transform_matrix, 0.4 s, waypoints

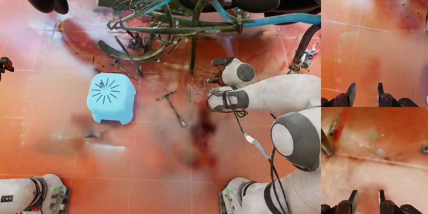R 577 -376 87, 39 5 -92, 14 -99 0, 35. L 489 578 333, 21 3 -98, 14 -99 0, 36. Camera 85 -87 1034, 33 1 -94, 2 -100 -1
right matrix: 0.912 0.138 0.386 0.577 0.129 -0.990 0.050 -0.376 0.389 0.004 -0.921 0.087; gripper: 0.035
left matrix: 0.968 0.135 0.212 0.489 0.133 -0.991 0.025 0.578 0.214 0.004 -0.977 0.333; gripper: 0.036

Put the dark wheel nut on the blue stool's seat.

right matrix: 0.906 -0.006 0.423 0.665 -0.004 -1.000 -0.006 -0.477 0.423 0.003 -0.906 0.069
